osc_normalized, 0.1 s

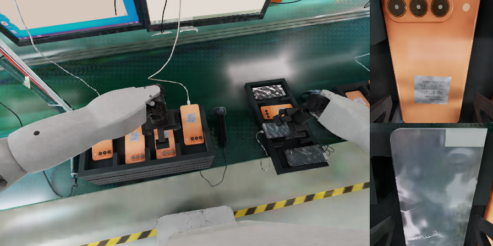R 454 -445 36, -1 17 -99, 100 1 -1, 89. L 470 98 164, 0 1 -100, -3 100 1, 89. Base. Head -9 63. Camera 168 49 803, 45 -6 -89, -15 -99 -1

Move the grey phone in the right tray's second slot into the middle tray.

[0.004, 0.003, -0.011, 0.000, 0.000, 0.000, -0.98, -0.005, -0.005, -0.016, -0.004, 0.003, -0.006, -0.98, 0.000, 0.000, 0.000, 0.000, 0.000]
